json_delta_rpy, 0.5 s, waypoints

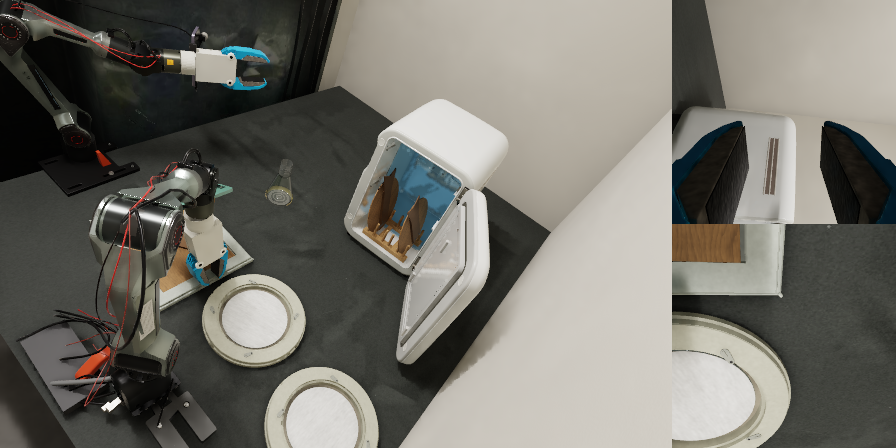R 183 -164 34, 12 -12 -98, 96 28 8, 23. L 460 253 322, 97 -23 2, 1 12 99, 49. Camera -44 -707 863, 52 50 -69, 83 -50 27

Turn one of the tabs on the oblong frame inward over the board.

{"right": {"position": {"x": 1.1, "y": 9.3, "z": -2.9}, "rotation": {"roll": 0.3, "pitch": 0.4, "yaw": -0.2}, "grip": 0.14}, "left": {"position": {"x": -0.1, "y": -0.1, "z": 0.0}, "rotation": {"roll": -0.1, "pitch": 0.0, "yaw": 0.0}, "grip": 0.32}}
